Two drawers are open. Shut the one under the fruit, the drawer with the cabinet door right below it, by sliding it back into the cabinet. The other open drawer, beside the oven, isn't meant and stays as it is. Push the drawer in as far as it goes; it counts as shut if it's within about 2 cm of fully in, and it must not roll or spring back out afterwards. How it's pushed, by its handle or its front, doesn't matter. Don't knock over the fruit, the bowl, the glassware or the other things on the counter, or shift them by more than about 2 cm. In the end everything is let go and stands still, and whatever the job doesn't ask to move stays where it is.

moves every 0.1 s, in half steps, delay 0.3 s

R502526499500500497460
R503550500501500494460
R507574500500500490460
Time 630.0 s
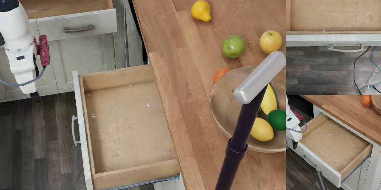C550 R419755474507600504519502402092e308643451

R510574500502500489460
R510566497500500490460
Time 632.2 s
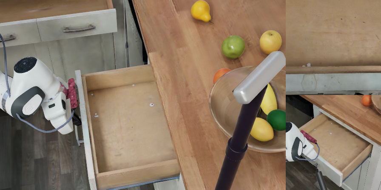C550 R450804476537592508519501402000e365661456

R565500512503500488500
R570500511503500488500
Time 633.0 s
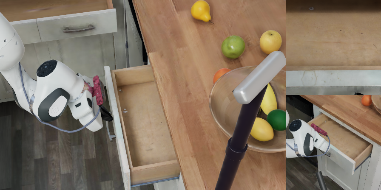C550 R477805482552585510519500402000e376673464

R571498513502500486500
R571498513502500486500
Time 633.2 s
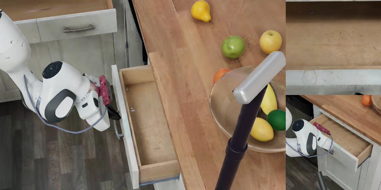C550 R483805483556582511519500402000e379677466

R573500511503500488500
R570500511502500489500
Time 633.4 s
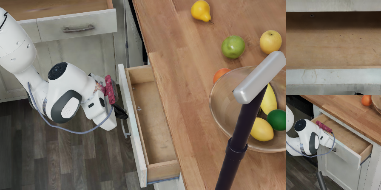C550 R490805484560579511519500402000e381681467

R571500513502500489500
R563498511502500489500
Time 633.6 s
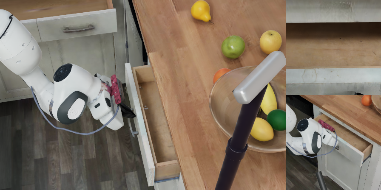C550 R495805485562577512519500402000e383684468

R553498511502500489500
R543498508501500492500
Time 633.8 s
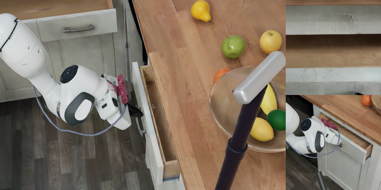C550 R502805486565575513519500402000e385689468

R535498507502500493500
R534498505501500494500
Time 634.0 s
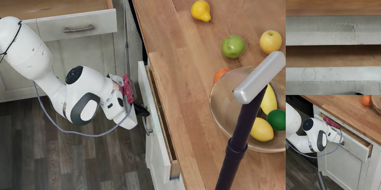C550 R508805488568572513519500402000e387693468

R531498505
R525498504501500494500
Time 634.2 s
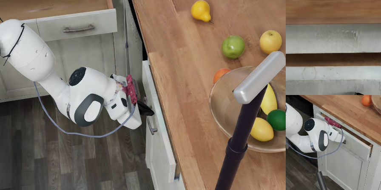C550 R511806488570571513519500402000e389696468

R518498501
R514498502
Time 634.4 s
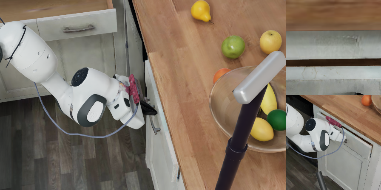C550 R513806489570570514519500402000e389697468

R514496502
R514496502500500497500
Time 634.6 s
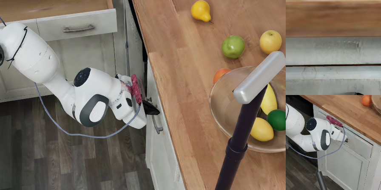C550 R515806489571569514519500402000e390699468

R514496502
R514498502
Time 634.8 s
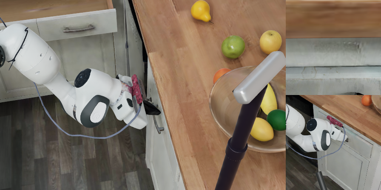C550 R516806489571569514519500402000e390700468

R513496501
R510496500
